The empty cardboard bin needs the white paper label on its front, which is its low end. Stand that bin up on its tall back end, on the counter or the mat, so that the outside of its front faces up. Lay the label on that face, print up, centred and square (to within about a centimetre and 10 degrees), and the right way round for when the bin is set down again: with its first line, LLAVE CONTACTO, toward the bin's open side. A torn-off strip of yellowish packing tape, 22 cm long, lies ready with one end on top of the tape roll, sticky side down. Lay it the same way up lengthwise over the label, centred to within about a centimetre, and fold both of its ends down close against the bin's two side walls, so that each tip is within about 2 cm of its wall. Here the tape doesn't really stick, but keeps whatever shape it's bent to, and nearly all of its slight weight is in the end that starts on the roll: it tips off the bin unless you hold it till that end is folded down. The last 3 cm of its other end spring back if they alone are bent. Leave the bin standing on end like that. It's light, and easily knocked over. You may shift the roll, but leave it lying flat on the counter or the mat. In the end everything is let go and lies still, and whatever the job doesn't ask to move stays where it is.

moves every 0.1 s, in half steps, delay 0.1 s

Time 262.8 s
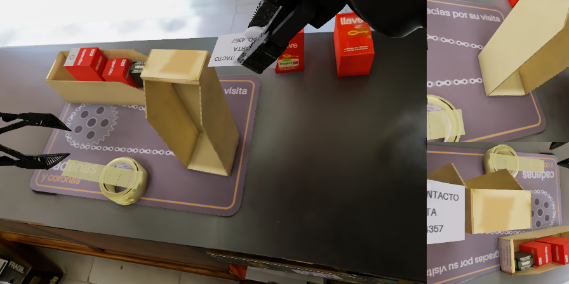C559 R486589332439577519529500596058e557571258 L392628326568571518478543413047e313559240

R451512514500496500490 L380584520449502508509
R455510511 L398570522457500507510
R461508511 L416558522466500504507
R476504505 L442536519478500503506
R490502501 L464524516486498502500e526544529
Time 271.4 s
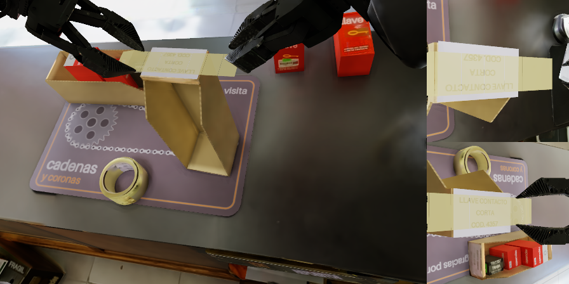C559 R481592334427565520527500596021e557581254 L443600344562576483473500404041e354574293

R494526499 Le492484497
R502530498 L494500503
R504528500 L496500502
R502528500
R498528500
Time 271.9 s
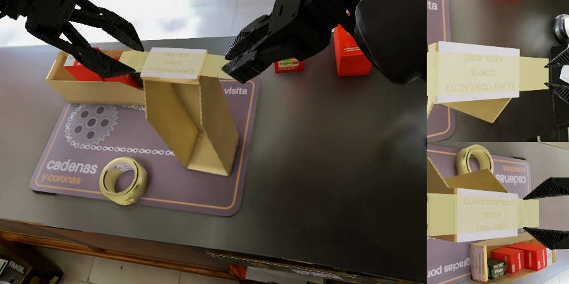C559 R479599334426565520526500596021e556585253 L442600344562577483473500404041e353572292

R492530501
R488528503
R482526502
R478522505 Le494486499
R476518505 Le494486499
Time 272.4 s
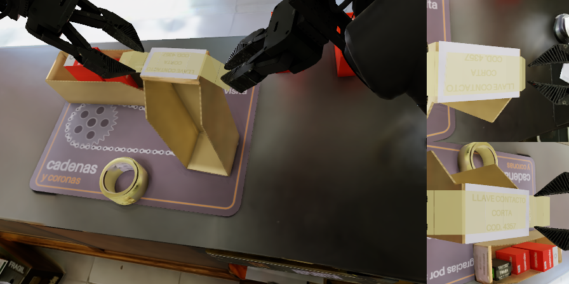C559 R477605335427565520527500596021e555588253 L442600344562576483473500404041e353572292

R476514505
R480510504
R482508504
R486504504e487512508
R490502503e489512507
